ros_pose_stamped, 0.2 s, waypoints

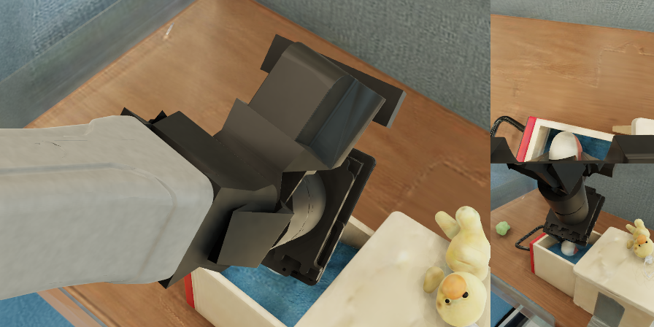R 297 3 62, 63 16 -76, 18 -98 -7, 35. Camera 23 -181 593, 47 39 -79, 64 -77 0
pose: {position: {x: 0.2965, y: 0.0032, z: 0.0623}, orientation: {x: -0.936, y: -0.072, z: -0.340, w: 0.061}}
gripper: {position: 0.0351}

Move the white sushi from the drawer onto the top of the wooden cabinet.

pose: {position: {x: 0.2758, y: 0.0021, z: 0.0762}, orientation: {x: -0.946, y: -0.074, z: -0.308, w: 0.069}}
gripper: {position: 0.0251}
